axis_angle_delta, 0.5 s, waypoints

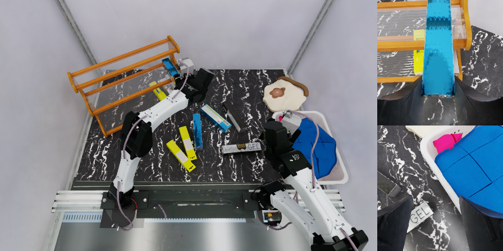R 230 -328 192, 79 -44 -43, -49 -87 -1, 67. L 484 69 211, 83 47 -31, 48 -87 -2, 37. Camera -170 9 941, 51 2 -86, 1 -100 -2

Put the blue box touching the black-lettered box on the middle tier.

right position: 0.1 0.1 -0.2; rotation: 0.14 0.56 0.81 0.3; gripper: 6.8
left position: 8.7 2.0 -0.7; rotation: -0.79 -0.54 -0.30 4.3; gripper: 2.6
